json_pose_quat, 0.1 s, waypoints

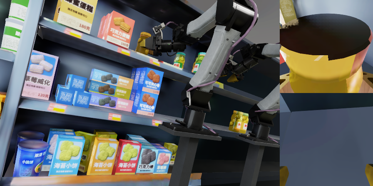R 277 -260 305, 82 0 -57, -2 -100 -2, 94. L 331 291 317, 60 77 -22, 79 -61 0, 62. Camera -401 646 91, 88 -47 1, -46 -86 23
{"right": {"position": [0.277, -0.260, 0.305], "rotation": [0.005, -0.887, 0.014, -0.462], "gripper": 0.094}, "left": {"position": [0.331, 0.291, 0.317], "rotation": [0.274, -0.700, -0.343, -0.563], "gripper": 0.062}}

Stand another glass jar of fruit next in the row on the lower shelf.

{"left": {"position": [0.339, 0.283, 0.316], "rotation": [0.219, -0.728, -0.279, -0.587], "gripper": 0.045}}
